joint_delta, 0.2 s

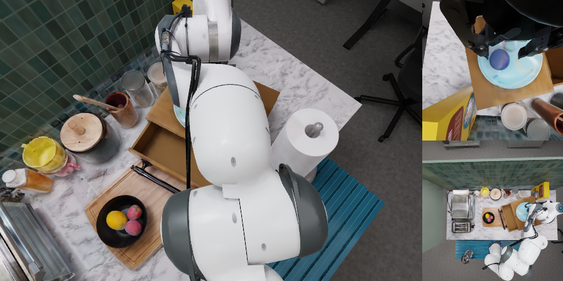R joints -30 30 -11 -83 6 113 -45, 549 -435 210, 0 0 -100, -7 100 0, 85. Camera 207 -92 938, 26 -24 -94, -71 -70 -1

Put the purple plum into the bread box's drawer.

R492507500514504490489499
